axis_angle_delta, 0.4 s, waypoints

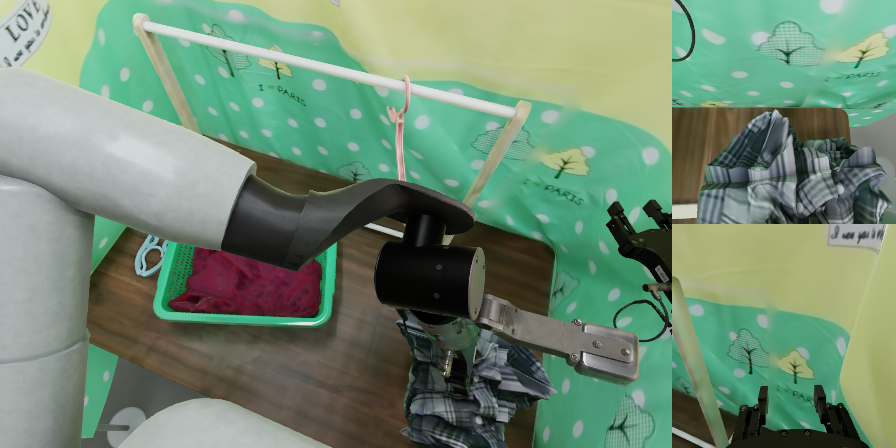R 500 -332 392, 93 33 -17, 34 -94 0, 44. L 260 -164 304, -1 -42 -91, -100 4 0, 39. Camera 126 -18 844, 46 14 -88, 30 -96 0

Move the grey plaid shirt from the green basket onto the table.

right position: 0.0 0.0 0.0; gripper: 4.5
left position: 7.9 -1.5 -8.6; rotation: -0.01 0.09 1.00 2.2; gripper: 0.0
